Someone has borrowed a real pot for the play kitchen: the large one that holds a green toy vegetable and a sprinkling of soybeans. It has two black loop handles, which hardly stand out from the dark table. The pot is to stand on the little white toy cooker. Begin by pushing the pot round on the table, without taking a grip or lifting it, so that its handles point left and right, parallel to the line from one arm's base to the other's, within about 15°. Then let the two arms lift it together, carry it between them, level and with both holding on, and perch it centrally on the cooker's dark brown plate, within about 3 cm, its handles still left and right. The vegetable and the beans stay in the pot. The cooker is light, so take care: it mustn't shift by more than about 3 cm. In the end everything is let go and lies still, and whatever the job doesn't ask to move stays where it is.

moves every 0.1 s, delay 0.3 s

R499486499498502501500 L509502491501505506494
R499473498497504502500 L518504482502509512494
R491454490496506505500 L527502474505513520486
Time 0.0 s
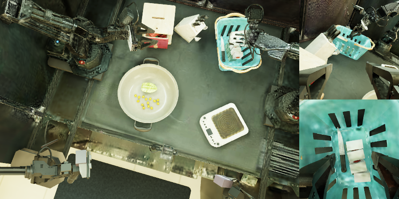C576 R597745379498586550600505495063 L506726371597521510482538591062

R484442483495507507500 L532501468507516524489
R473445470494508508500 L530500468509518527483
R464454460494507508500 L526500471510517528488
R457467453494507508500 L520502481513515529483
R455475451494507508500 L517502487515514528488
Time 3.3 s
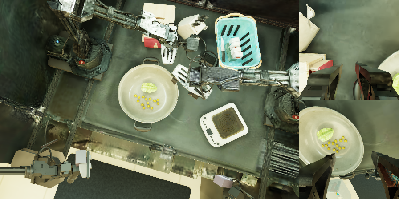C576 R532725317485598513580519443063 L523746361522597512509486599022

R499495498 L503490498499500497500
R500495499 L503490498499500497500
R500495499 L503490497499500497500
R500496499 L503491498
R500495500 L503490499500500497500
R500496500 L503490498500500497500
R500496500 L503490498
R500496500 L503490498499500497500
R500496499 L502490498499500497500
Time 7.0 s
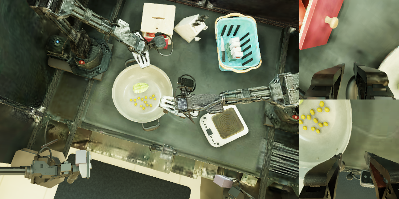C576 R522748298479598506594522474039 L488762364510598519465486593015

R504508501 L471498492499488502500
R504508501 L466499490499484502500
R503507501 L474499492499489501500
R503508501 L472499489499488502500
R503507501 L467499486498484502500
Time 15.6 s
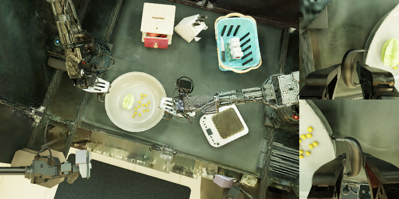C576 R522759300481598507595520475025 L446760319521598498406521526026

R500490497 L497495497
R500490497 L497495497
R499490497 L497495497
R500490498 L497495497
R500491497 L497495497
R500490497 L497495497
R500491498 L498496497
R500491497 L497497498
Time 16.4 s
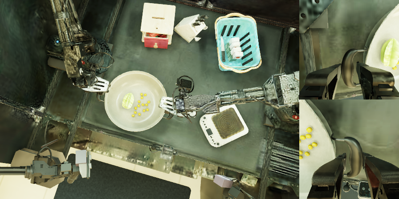C576 R522757300482598508595520475025 L446757319521598498406521525026

R500491497 L497497498
R500491497 L498497497
R500491498 L497498498
R500491497 L497497498
R500492498 L497498498
R500492498 L497498498
R500492498 L497498498
R500492498 L498498498
R508484496 L506490496
R516476495 L515483494
R527473493 L527481492
R534476492 L533483492
R537478492 L536484492
R538482493 L537488491
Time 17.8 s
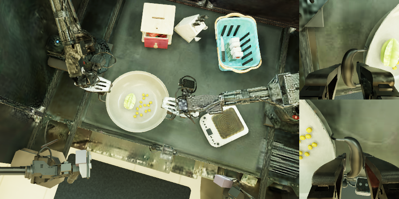C576 R527752298482598507595519474025 L451753317521598497406521526026

R539485492 L538491491
R539488492 L538492491
R539489492 L538494492
R539491492 L538495493
R539492491 L538495492
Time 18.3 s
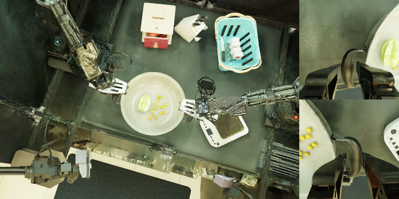C576 R543747295483598507595518474025 L467748314521598497406521526026

R539494491 L538495491
R539495491 L538497492
R538495492 L538497493
R538497492 L538497492
R539498492 L538497492
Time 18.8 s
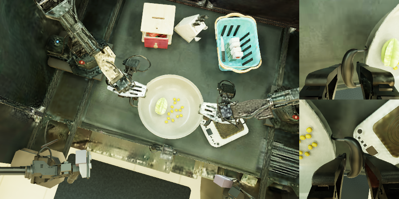C576 R561745291483598507595519474025 L485746310521598497406521526026

R539499492 L537496492
R539501492 L537496493
R540502492 L539497493
R539502493 L538497493
R539503492 L539497494
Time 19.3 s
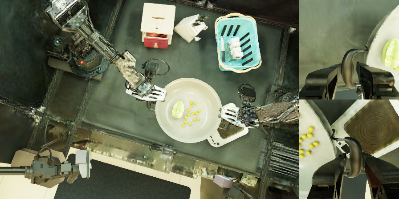C576 R580744287481598507595520475025 L504746306520598497406520526026

R540505492 L540496493
R539506493 L539496493
R540507493 L539496493
R540508493 L539497494
R539508493 L538496493
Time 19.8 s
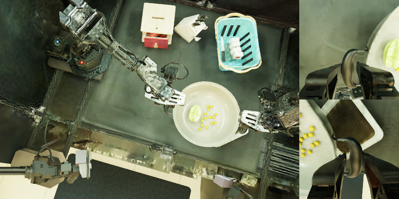C576 R598744283480598506594521474025 L522747302519598497405520526026

R539510493 L539498494
R540512493 L539499494
R526510496 L526496496
R519511498 L519496498
R518513498 L518498499
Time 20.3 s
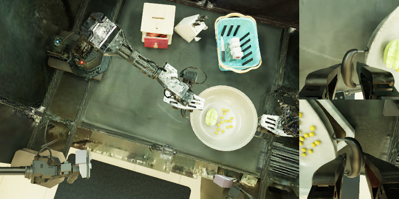C576 R613746279479598505594522474025 L538750299519598497405519526026

R515515498 L515500499
R510515500 L509501500
R505513500 L504500501
R503511501 L502498502
R502508501502499499514 L500494502498499499514
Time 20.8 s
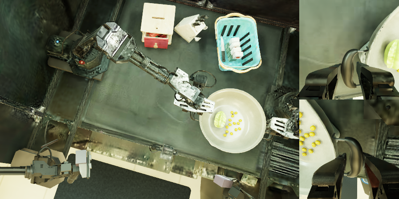C576 R622749278479598505594522474025 L546754298519598497405519526026

R503508500502499498512 L499495502499500499512
R503506501503500498509 L498493503499500499509
R503505503503500498500 L500489503
R502497503503500498500 L501481503
R500490502503500499500 L502474502
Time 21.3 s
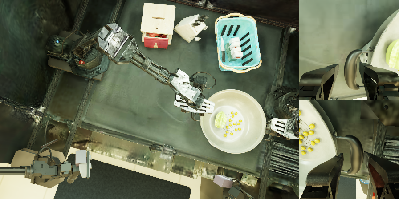C576 R623751277479598504594522475035 L546756297518598496405518526036

R499481501 L502460502
R499475499 L502445501499500497500
R501471499 L501437501498500496500
R502470498 L500434502498500496500
R502481498 L501449502498500496500
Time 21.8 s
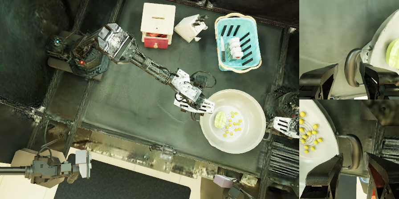C576 R623745278479598505594522474036 L545752297516599497405516526037

R500493498 L501465502498500496500
R499499497 L502474502498500495500
R498501498 L502476502498500495500
R498501498 L501476502498500496500
R499502498 L501477502498500496500
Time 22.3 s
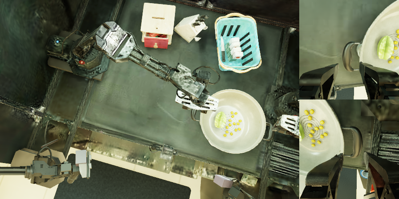C576 R624737278479598505594522474036 L545741297516599497405516526037

R498502498 L502478503498500496500
R498502498 L502477502498500495500
R498501497 L502477502498500496500
R498502498 L502477502498500496500
R498502498 L502478502498500496500
R498502498 L502478501498500496500
R499502498 L501478501498500496500
R499502498 L501478501498500496500
R498501498 L502478502498500496500
R499501498 L501479502498500496500
R499502499 L502478502498500495500
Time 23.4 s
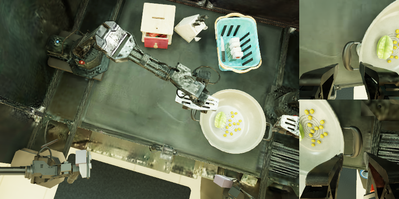C576 R624737278479598505594522475036 L545741297516599497405516526037

R499501499 L502479502498500496500
R499501498 L501479503498500496500
R499501499 L501479503498500496500
R499502499 L501479503499500496500
R499502499 L500479502499500496500
R500500500500500500500 L500500500500500500500
L500500500
L501498500
R500502500 L501489500
R500503500 L502488500
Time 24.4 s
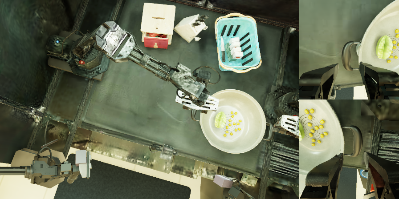C576 R624736278478598504594522474036 L545743297515599498405515526037

R500503500 L501487500
L501487500
R500502501 L501487500
L501487500499500497500
L501487501
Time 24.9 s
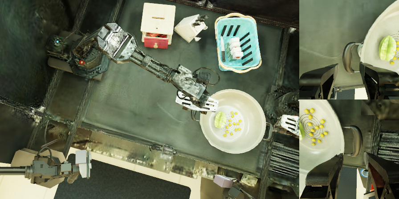C576 R624736278479598505594522475036 L545744297514599498405515526037

L501487501
L501487501
L501487501
L501486501
L501487501
L500487501
L501487501
L501487501
L501487501
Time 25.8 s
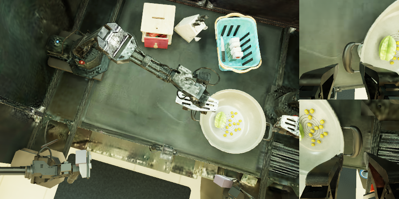C576 R624737278479598505594522475036 L545744297514599498405515526037

done
